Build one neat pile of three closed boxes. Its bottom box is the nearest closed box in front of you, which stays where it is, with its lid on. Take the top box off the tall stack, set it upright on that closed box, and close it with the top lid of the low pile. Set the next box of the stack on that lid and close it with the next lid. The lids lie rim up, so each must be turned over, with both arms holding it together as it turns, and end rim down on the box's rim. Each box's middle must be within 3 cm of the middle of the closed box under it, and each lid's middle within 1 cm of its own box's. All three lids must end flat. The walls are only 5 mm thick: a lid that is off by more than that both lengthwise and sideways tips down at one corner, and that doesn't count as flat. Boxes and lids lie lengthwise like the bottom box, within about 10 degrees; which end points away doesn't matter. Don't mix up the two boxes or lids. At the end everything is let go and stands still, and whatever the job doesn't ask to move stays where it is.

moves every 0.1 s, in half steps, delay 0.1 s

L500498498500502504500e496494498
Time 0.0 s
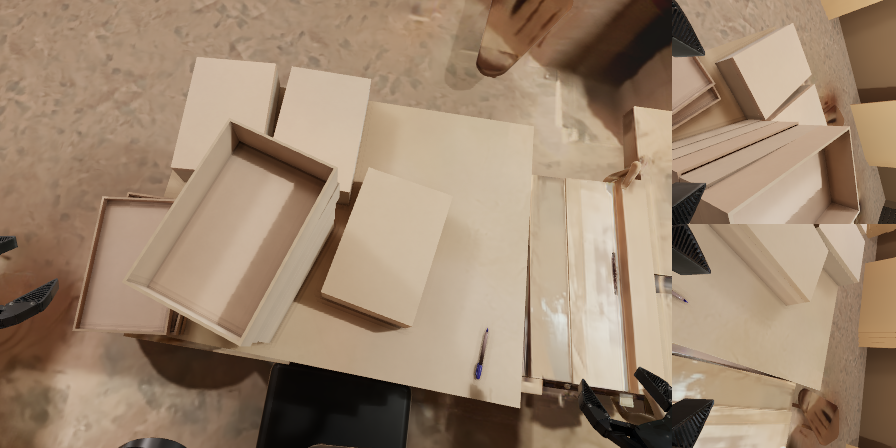C573 R624701241485559579598501518103e569680138 L383667286552559562576500435104e390666185

L503488492499510512500e487478491
L509476487496520526500e471454484
L519470481494530536500e459430481
L536468478491542543500e453410483
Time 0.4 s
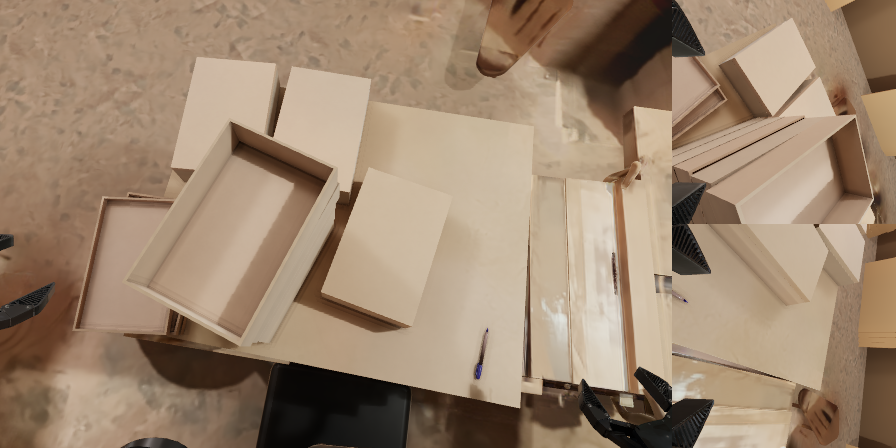C573 R624701241485559579598501518103e569680138 L384664284550565556569508428103e387660183

L552474480489552547500e452396493
L571484481485562547500e453388507
L590498478481568545500e458386525
L602510473479574539500e465392540
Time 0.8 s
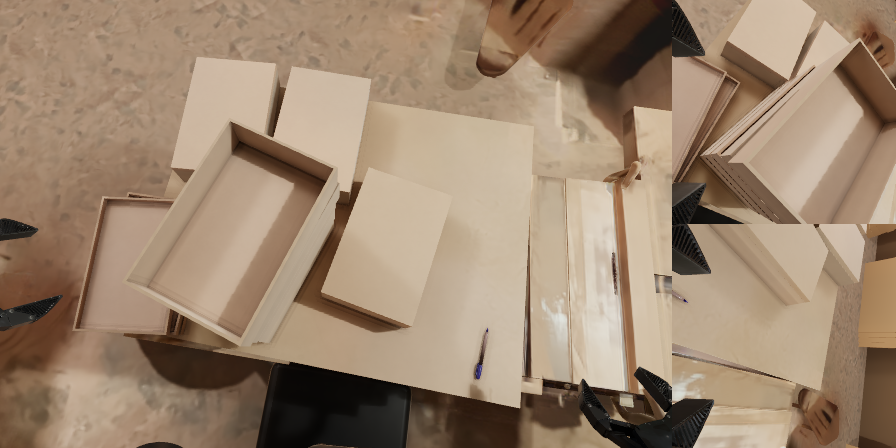C573 R624701241485559579598501518103e569680138 L396658281544583533533520408103e378642183

L607522465478576531500e472404552
L603532461478572523500e480422559
L595534456479566517500e488438561
L579532455481556511500e492456556
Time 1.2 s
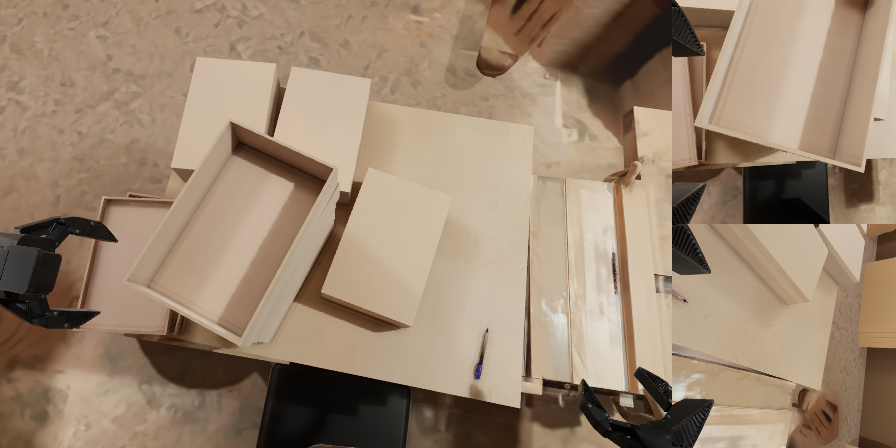C573 R624701241485559579598501518103e569680138 L417661274536593502480509403103e373624192

L561526462484542505500e497472544
L536518474490526501500e498484528
L515508487496512502500e499494512
L504502496
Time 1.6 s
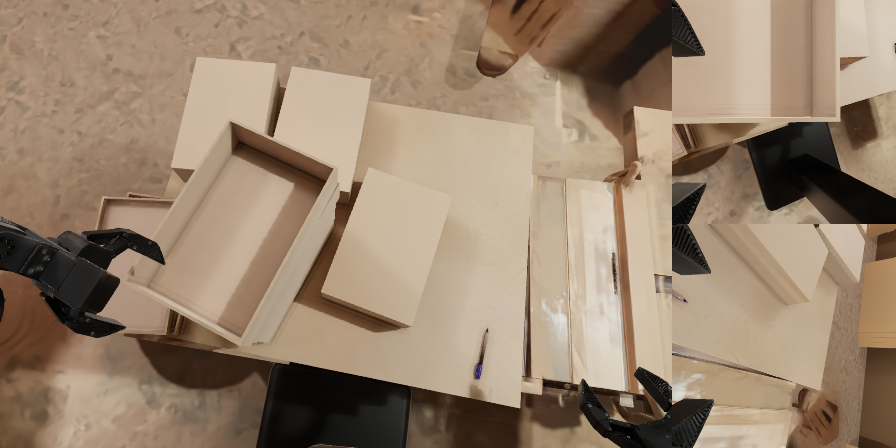C573 R624701241485559579598501518103e569680138 L427665268531594485455500411103e372619200

hold
hold
hold
hold
L504508496500498500460
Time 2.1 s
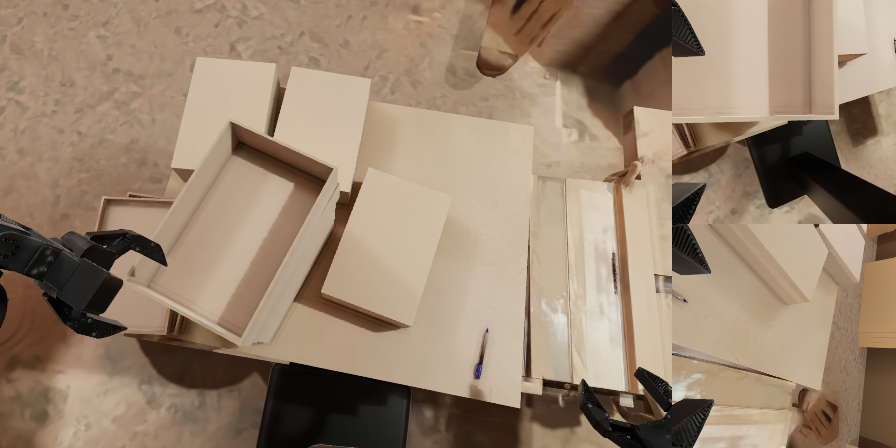C573 R624701241485559579598501518103e569680138 L428666268530594484455500411103e372619200

L511516493500498500460
L515522491500498500460
L515522491498496500463
L515522489498496500478e501484490
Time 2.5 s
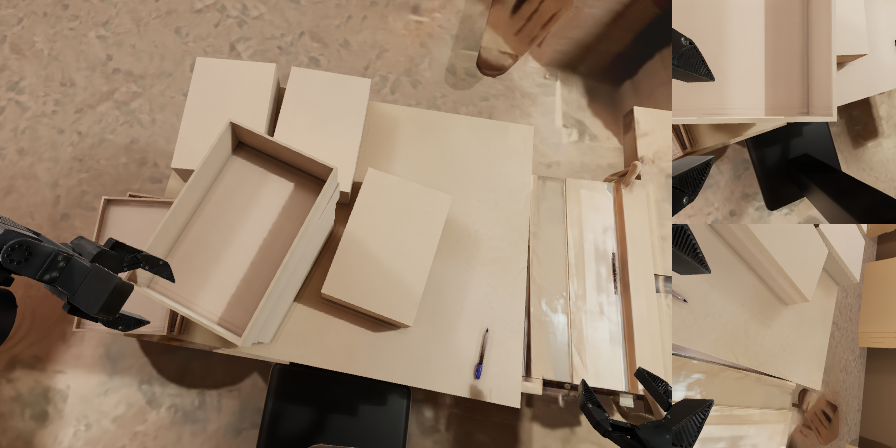C573 R624701241485559579598501518103e569680138 L430668267530594485456500410063e372618200

L515522491500498500487e501482490
L511524489498498500495
L511526491
L509526493
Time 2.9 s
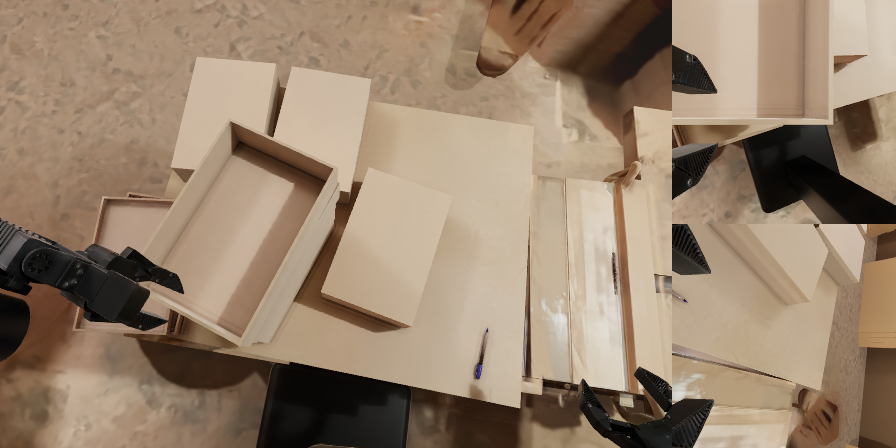C573 R624701241485559579598501518103e569680138 L433673266531594486457500410046e372616199

L509526493
L509526493
L509526493
L509526493
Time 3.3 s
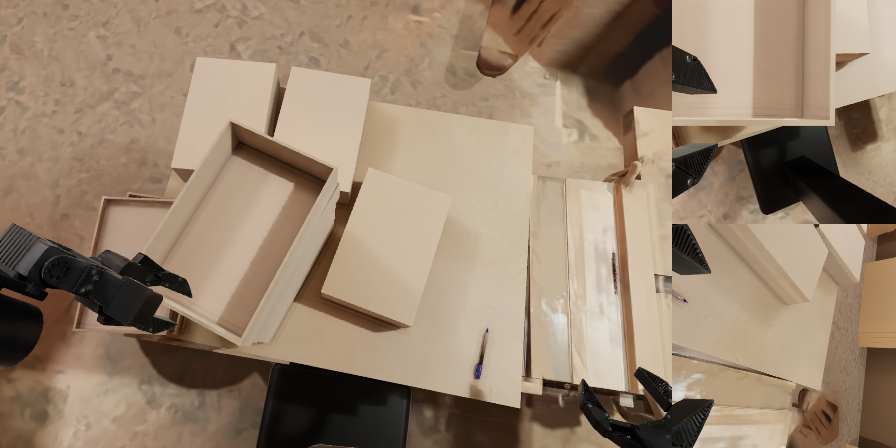C573 R624701241485559579598501518103e569680138 L435677265531594486457500410046e372616199

L508526495
L509526493
L509526493e500490502
L506518494
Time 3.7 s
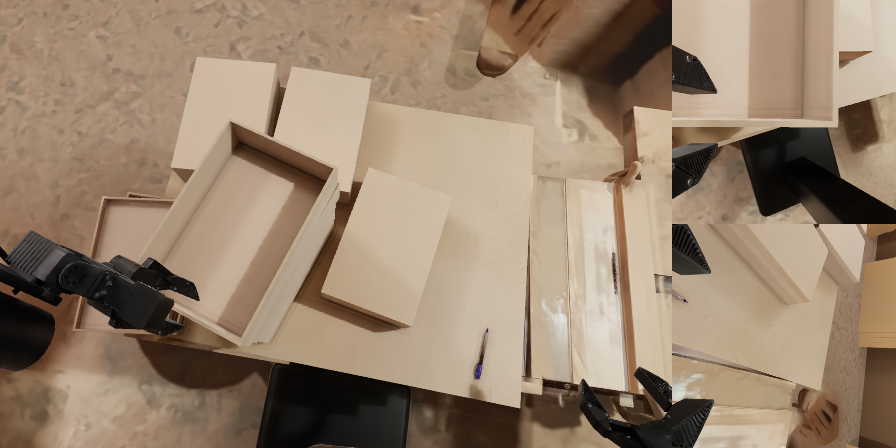C573 R624701241485559579598501518103e569680138 L436682264531594486458500409046e372616199

L500508496
L500502500500500500460
L500500502502500500460
L500500500500500500464
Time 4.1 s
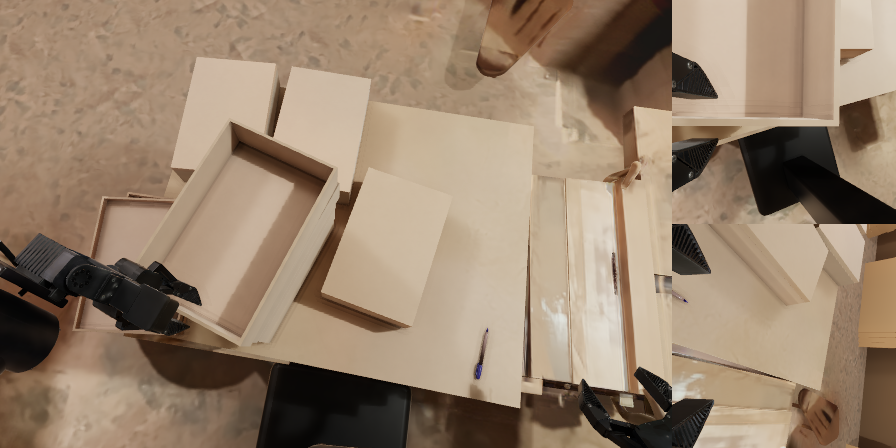C573 R624701241485559579598501518103e569680138 L437684263531594485457500410027e372615199

L500500500500500500483
L500500502500498500495
L498500500500498500495
L498500500500500500495
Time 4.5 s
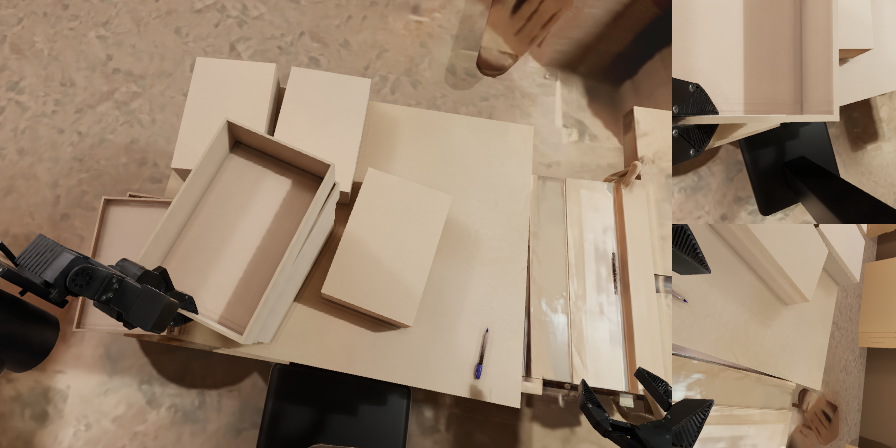C573 R624701241485559579598501518103e569680138 L437684263531594485457500410006e372615199

L498480500
L500460500
L522440508
L543428513
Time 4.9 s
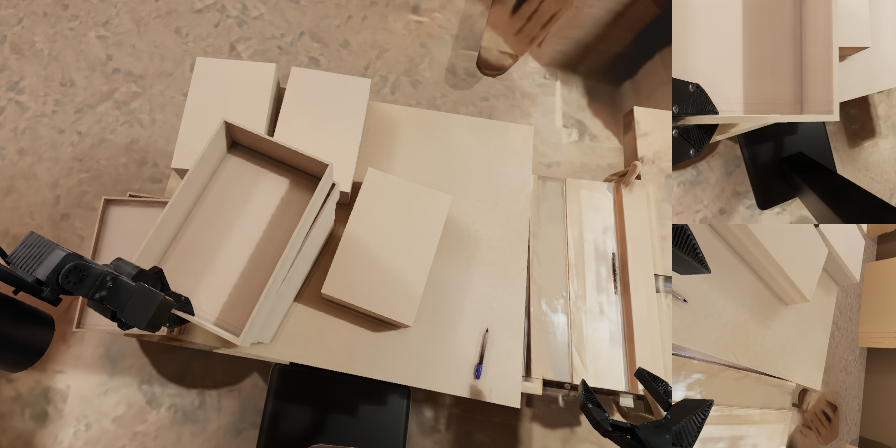C573 R624701241485559579598501518103e569680138 L437678263531594483459497409006e372615201

L567430515506504498495
L579438516506504498495
L569452513506504500495
L557460510504506500495
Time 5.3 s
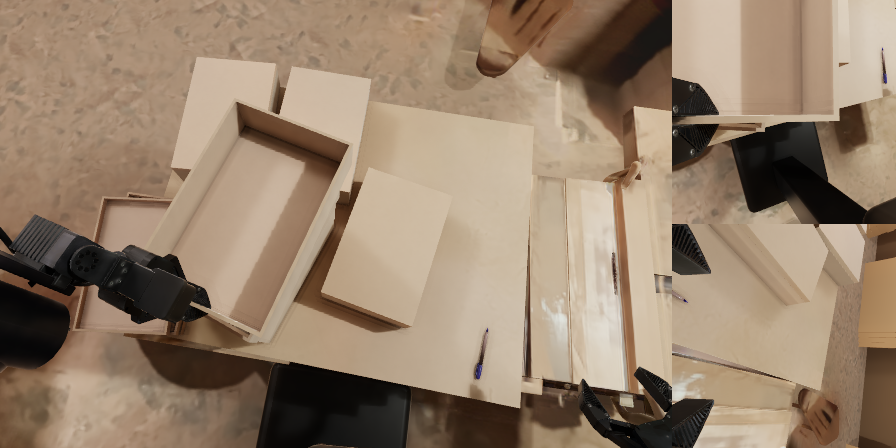C573 R624701241485559579598501518103e569680138 L448668264531594484459498409006e372617210

L532476508
L516488505
L504494504
L502494504
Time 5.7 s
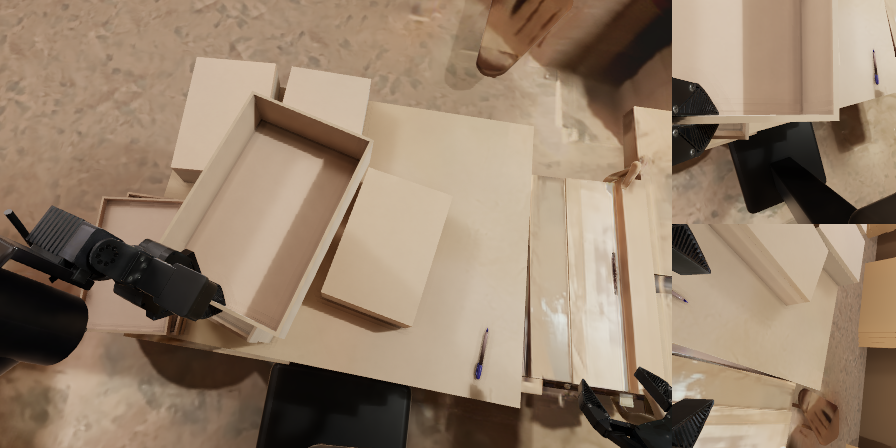C573 R624701241485559579598501518103e569680138 L454664265531594484458498409006e373617218

L502494504
L502494504
L502496502
hold
hold
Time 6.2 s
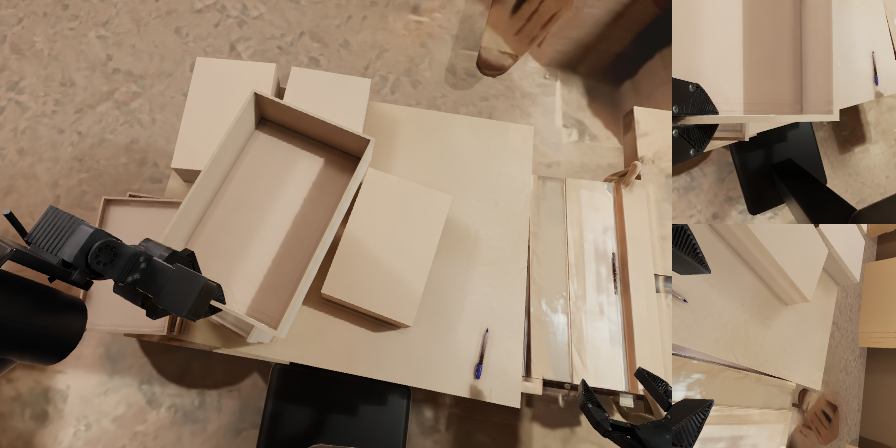C573 R624701241485559579598501518103e569680138 L454664265531594485457499410006e374617219

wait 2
L516502503500502496495e501502508
L560504508501506486495e509508541
L612510510500512478495e520510582
L652510505498516476495e540506617
L669514492498518478495e559496634
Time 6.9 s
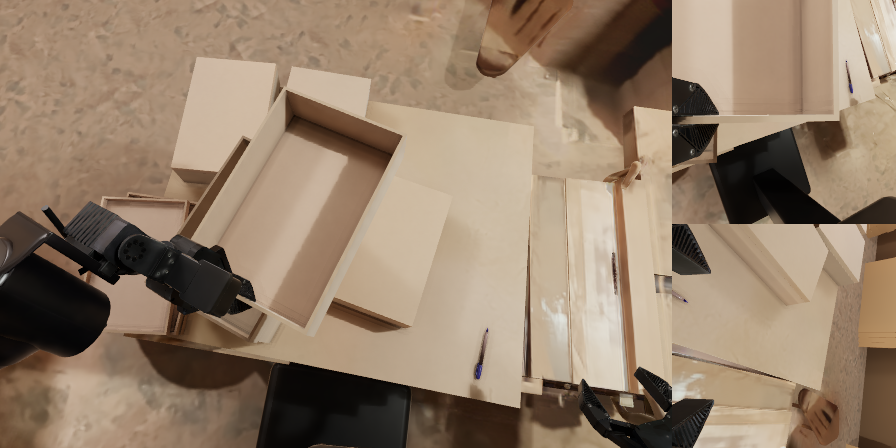C573 R624701241485559579598501518103e569680138 L470665267541590483454504411006e377618229

L664526473495520486495e577486636
L641536460496518496495e588472624
L611542460500514504495e589464604
L574540467501510508495e577464576
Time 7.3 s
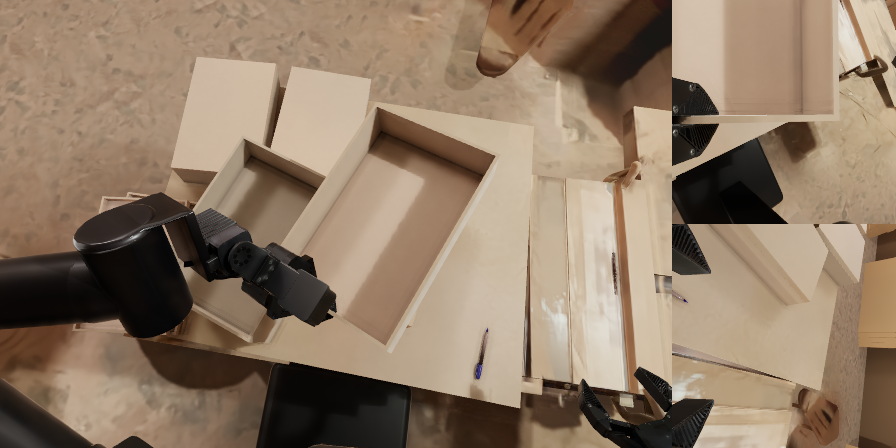C573 R624701241485559579598501518103e569680138 L503672261546585476445506417006e391615254

L542528479503506508495e551474546
L514512495e523488518
hold
hold
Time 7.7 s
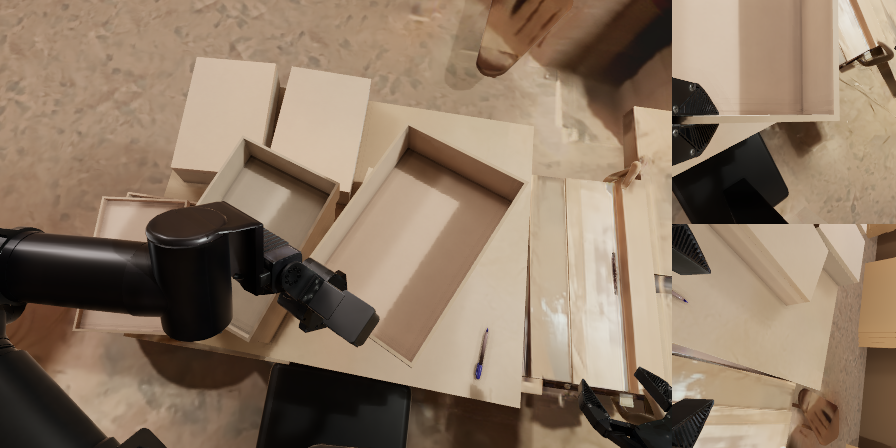C573 R624701241485559579598501518103e569680138 L508675258542587476442505419006e400611262

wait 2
L507512509498498500495e506504506
L528544524494490500495e526516524
L549596542492482503495e555532544
L555648546491476509495e580550556
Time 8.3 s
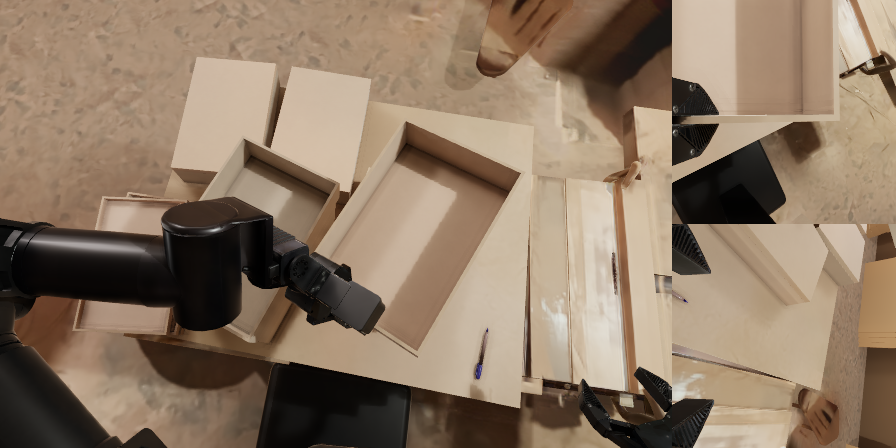C573 R624701241485559579598501518103e569680138 L514683265544587478449504414006e406615266

L549688540493474516495e596564557
L534708528496476522495e601572549
L517702511502482524495e598574535
L504668498505490520495e579564521
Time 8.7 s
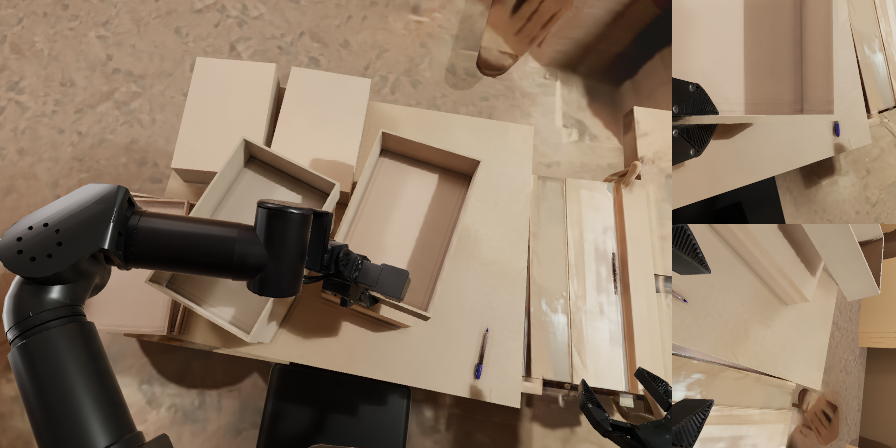C573 R624701241485559579598501518103e569680138 L521716274539591485463501407006e420624274

L499608490503496512495e549542509
L499546490e520520503
L502510494
hold
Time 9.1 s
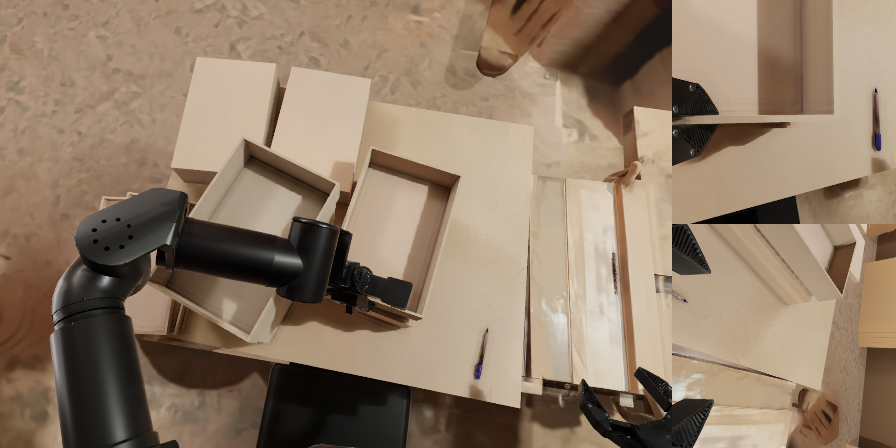C573 R624701241485559579598501518103e569680138 L521735273532594489467500406006e429632277

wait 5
L498508494
L495516488500502500495
L493520487
L495520488
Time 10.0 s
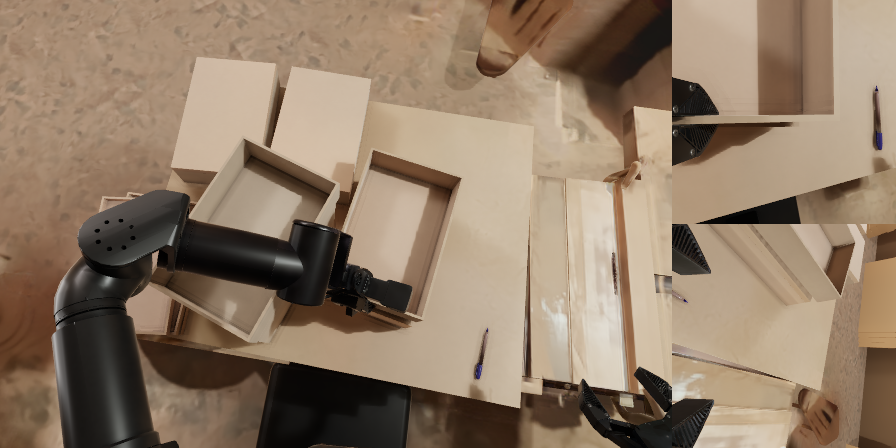C573 R624701241485559579598501518103e569680138 L521736272532594489466500406006e429633277

L496516496
L498516498
L498510500
L498506498
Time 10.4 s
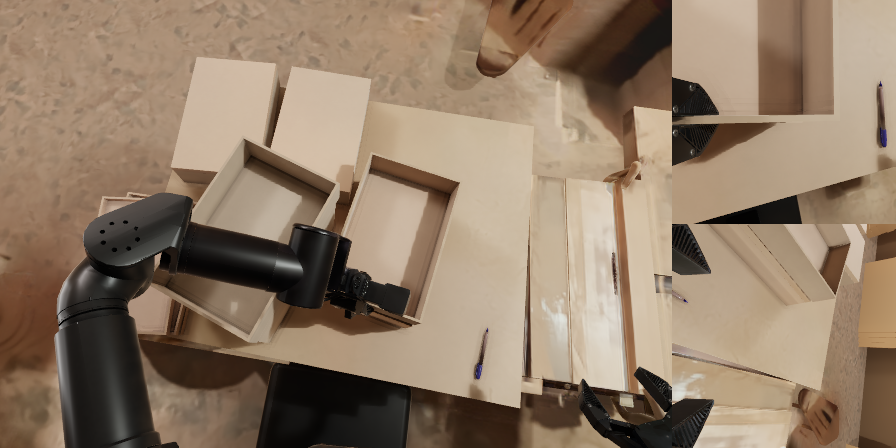C573 R624701241485559579598501518103e569680138 L520739271532594489466500406006e430634276

L498502500498502500535
L498502500498502500535
L494504498498500502528
L490506493498500502511
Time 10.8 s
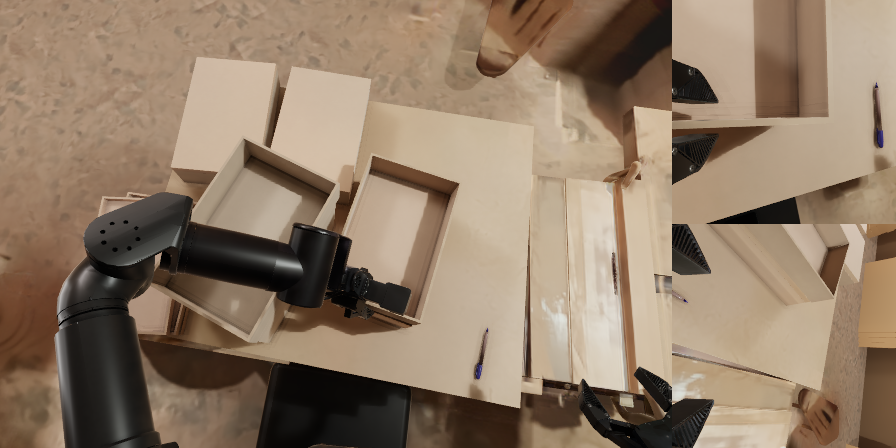C573 R624701241485559579598501518103e569680138 L521739272533594489465501406032e430634276

L492504495
L496504498
hold
hold
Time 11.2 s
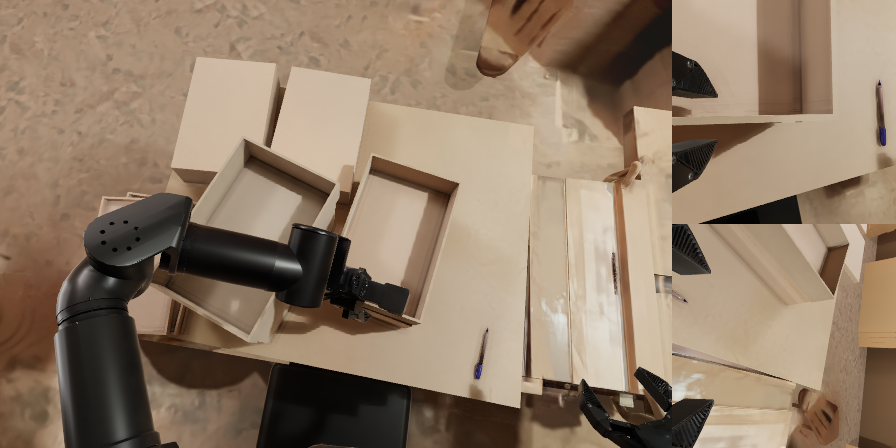C573 R624701241485559579598501518103e569680138 L521739272533594488465500406038e429634276

L492476501
L486452503
L483416513502496500500
L481396515
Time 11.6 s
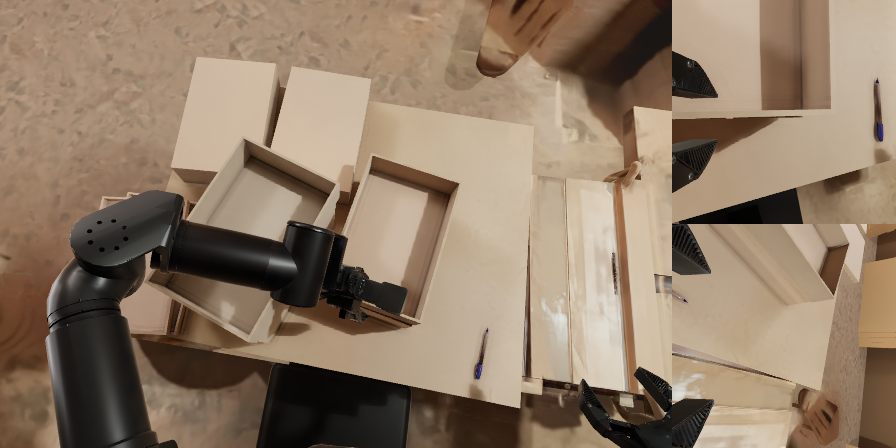C573 R624701241485559579598501518103e569680138 L518733271532594487465499406038e427631276

L491384517500484502500
L495384514500472504500
L507380513502468502500
L507382511500466504500
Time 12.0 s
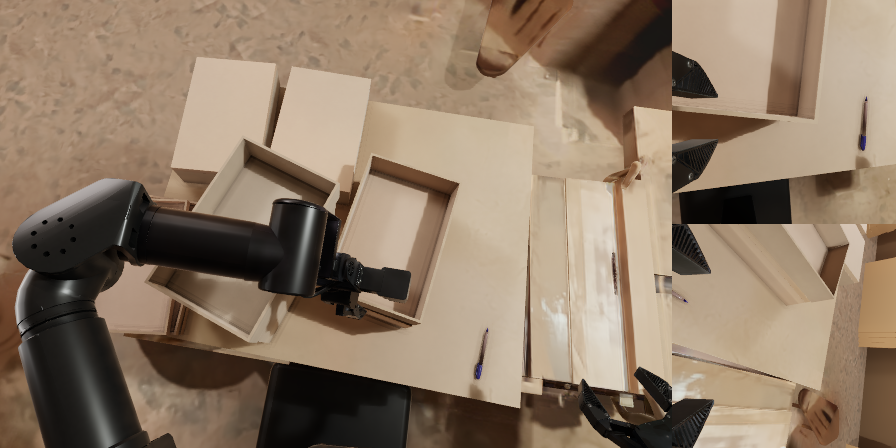C573 R624701241485559579598501518103e569680138 L515712272530595490480496402038e423621276

L509382515500464504500
L509384515500466504500
L505404514502472504500
L505424516502478502500
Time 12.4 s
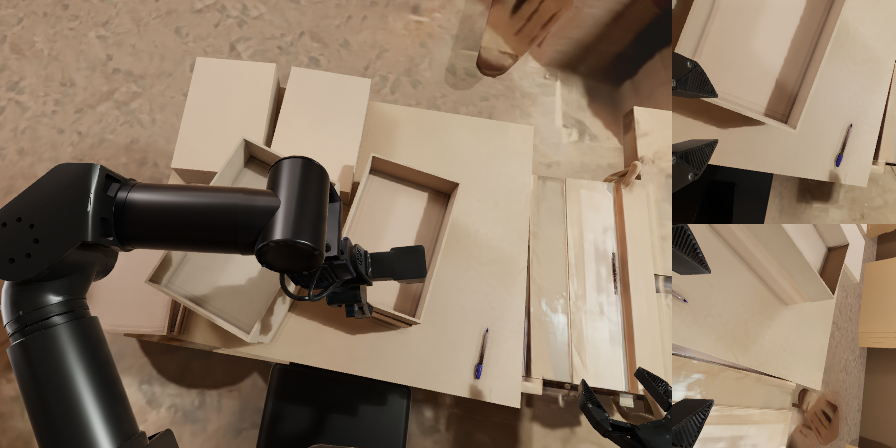C573 R624701241485559579598501518103e569680138 L515690272528596494504492400038e425610275

L501460510502488502500
L501484510e502474494
Le502486496
hold
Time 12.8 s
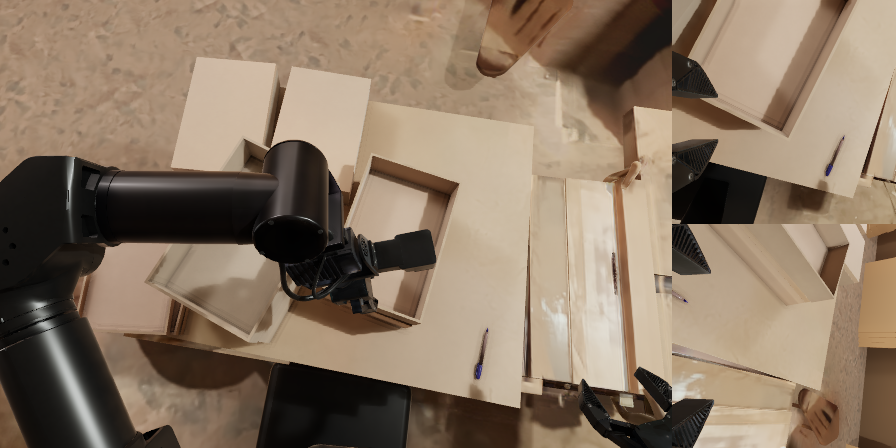C573 R624701241485559579598501518103e569680138 L516683273528596496512493401038e426603274

hold
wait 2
L491500515498494500500e490500497
L464498560494472500500e465494488
L421496621490442497500e432490471
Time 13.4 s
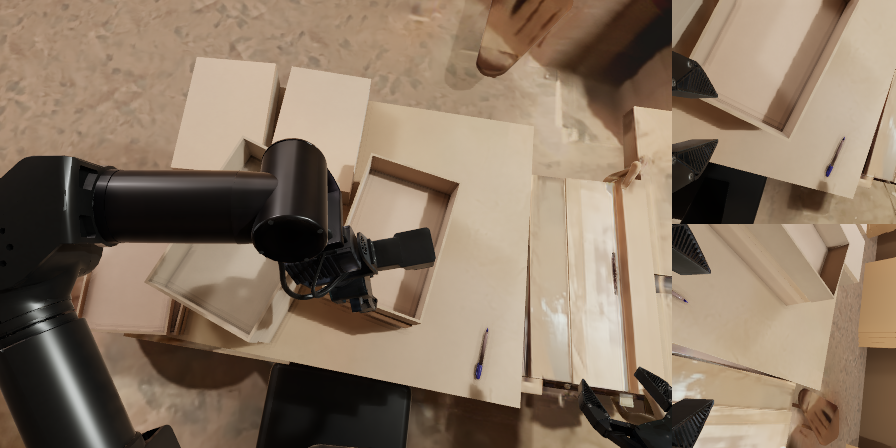C573 R624701241485559579598501518103e569680138 L514683275527596496516492402038e424602273

L374490670486416493500e401488453
L324484696485398485500e384494434
L278482701484386477500e375506417
L239486682486382469500e378520407
